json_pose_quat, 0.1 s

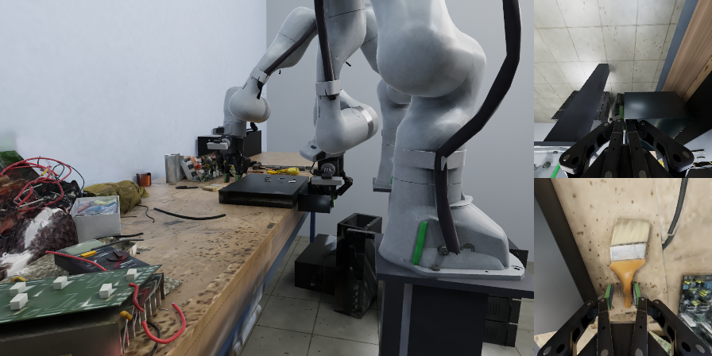R 587 -230 14, 2 13 -99, 98 -21 0, 44. L 202 -81 -2, -1 -30 -96, 100 3 -2, 3. Camera 98 987 275, 27 -94 -19, -96 -28 0
{"right": {"position": [0.587, -0.230, 0.014], "rotation": [0.043, -0.777, -0.626, -0.050], "gripper": 0.044}, "left": {"position": [0.202, -0.081, -0.002], "rotation": [0.099, 0.687, 0.711, -0.112], "gripper": 0.003}}

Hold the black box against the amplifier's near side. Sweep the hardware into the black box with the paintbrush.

{"right": {"position": [0.594, -0.229, 0.007], "rotation": [0.044, -0.776, -0.627, -0.052]}, "left": {"position": [0.206, -0.084, 0.000], "rotation": [0.105, 0.686, 0.711, -0.112], "gripper": 0.000}}
